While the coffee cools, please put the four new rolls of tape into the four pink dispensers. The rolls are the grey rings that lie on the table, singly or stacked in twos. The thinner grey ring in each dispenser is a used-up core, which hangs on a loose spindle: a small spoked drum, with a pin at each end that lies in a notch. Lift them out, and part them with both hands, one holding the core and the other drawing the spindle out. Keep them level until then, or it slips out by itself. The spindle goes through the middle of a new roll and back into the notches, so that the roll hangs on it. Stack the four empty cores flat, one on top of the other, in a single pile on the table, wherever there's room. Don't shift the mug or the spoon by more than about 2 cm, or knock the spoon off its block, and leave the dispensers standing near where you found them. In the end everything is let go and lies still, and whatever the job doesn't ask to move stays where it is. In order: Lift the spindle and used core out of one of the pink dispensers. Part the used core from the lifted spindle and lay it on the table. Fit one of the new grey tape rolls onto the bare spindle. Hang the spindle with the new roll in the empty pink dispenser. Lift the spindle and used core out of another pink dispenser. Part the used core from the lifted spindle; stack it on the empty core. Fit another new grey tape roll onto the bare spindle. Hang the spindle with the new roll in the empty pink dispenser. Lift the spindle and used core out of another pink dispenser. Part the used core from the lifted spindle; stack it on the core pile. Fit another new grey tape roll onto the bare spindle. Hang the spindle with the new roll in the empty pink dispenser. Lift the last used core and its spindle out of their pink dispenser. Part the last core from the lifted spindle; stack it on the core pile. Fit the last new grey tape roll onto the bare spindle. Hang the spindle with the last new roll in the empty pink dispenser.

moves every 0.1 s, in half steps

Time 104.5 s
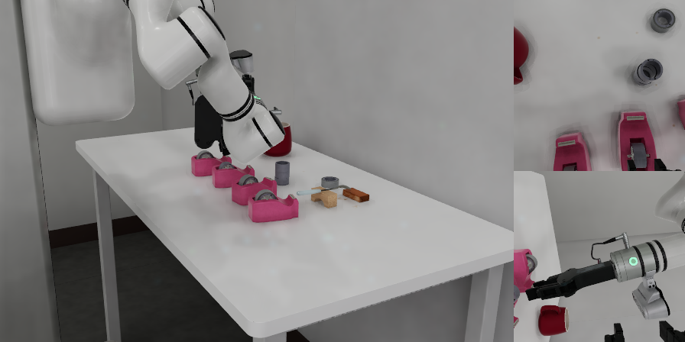C518 R496551555491496600505400497047e481516444 L484593579517598505527500404027e439497616

L503546497
L504532499
L502524499
L502514499
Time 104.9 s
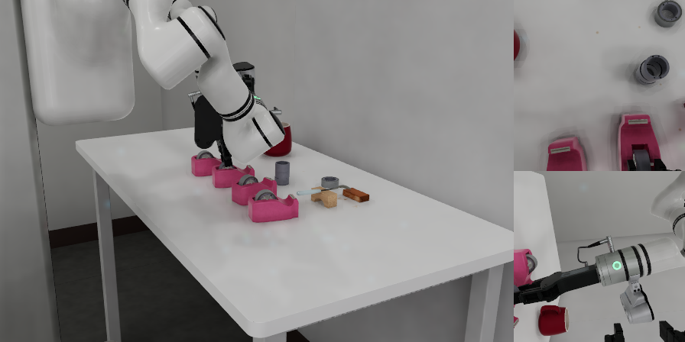C518 R496551555491496599505400497047e481516444 L485598579517598504527500404027e439501614

L498510501
L498504501500500500472
L498502501501500502472
L500502500501500502483
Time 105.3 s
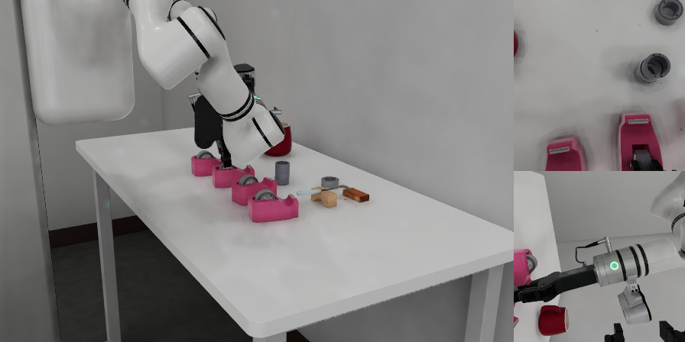C518 R496551555491496599505400497047e481516444 L484599579516599504527500404018e439501614

L500502500500500500483
L500502500502500499483
hold
hold
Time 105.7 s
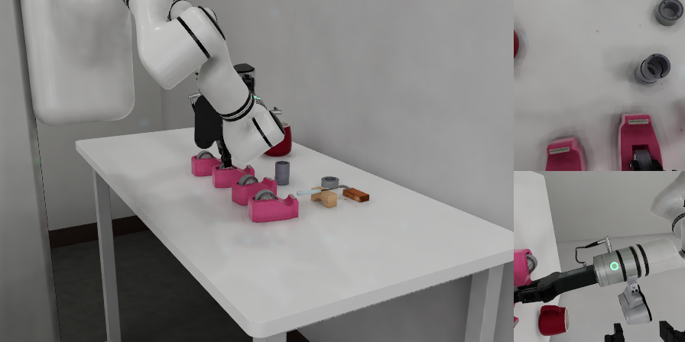C518 R496551555491496599505400497047e481516444 L485599579517598505527500404018e439501613

hold
hold
L498482501
L498462501
L505438503499504496490
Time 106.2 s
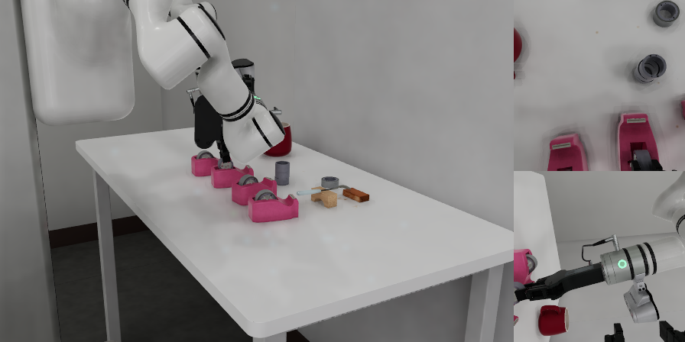C518 R496551555491496599505400497047e481516444 L484594578517599505526500403018e438499615

L507424504497506490490
L514420506489522470490
L521424507484536453490
L518440513482538445490
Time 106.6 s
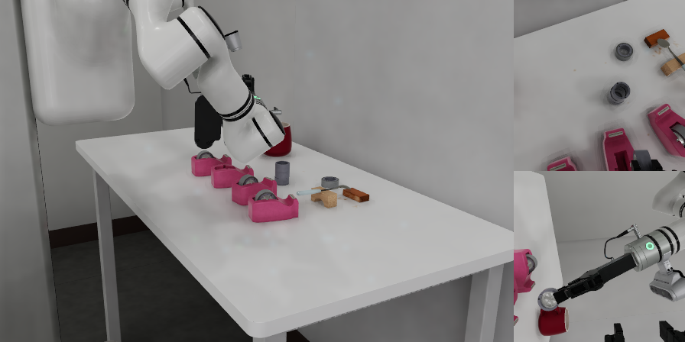C518 R496551555491496599505400497047e481516444 L488579576540591490504487401018e426494628

L519452515481538443490
L511454516481536443490
L508450514483534442490
L505440509488530439490
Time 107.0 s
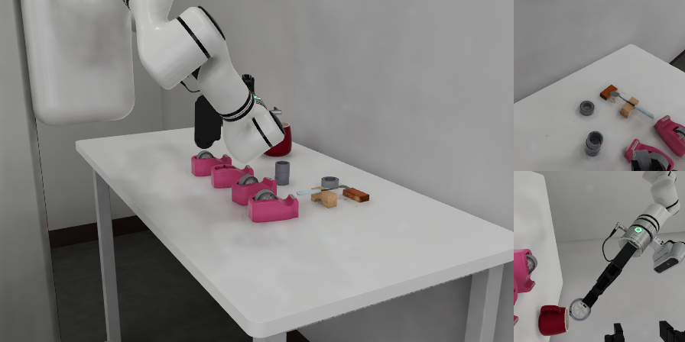C518 R496551555491496599505400497047e481516444 L492567576568563463468481407018e397496638

L507434508490526436490
R500496521 L502432501490524438490
R500494542 L502434499491520440490
R499490548 L500448494493516454490
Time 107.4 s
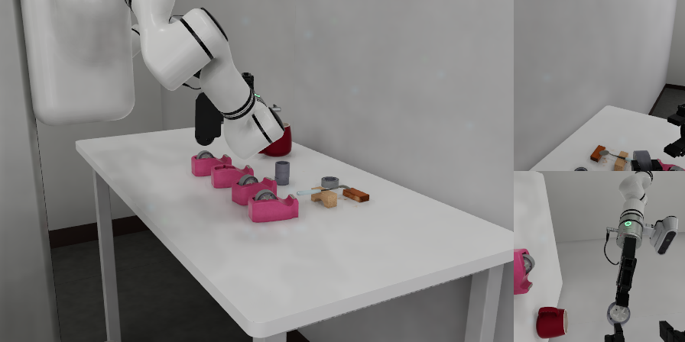C518 R496550560490497599505400497047e482516446 L493553576581527448446496416018e382503635

R500492544 L501464496493510469490
R501496525 L502478499497504484490
R502498508 L502494501
L501500502
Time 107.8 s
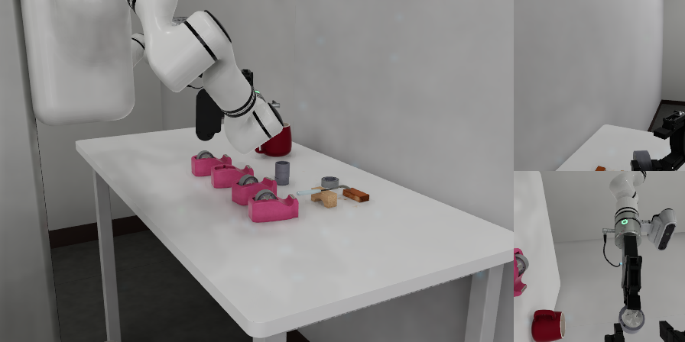C518 R496549565490496599505400497047e483518449 L493549576581518445444500417018e381506633

L501500502
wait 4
R497502524
R494502550
R492498550
R495498539
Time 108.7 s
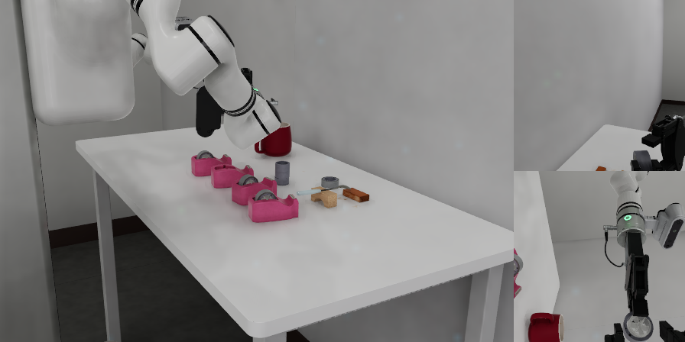C518 R495550572491496599505400497047e484519453 L493549576581518445444500417018e381506633

R498500521
R496498509
R499500502499500498460
R499500502499500498460
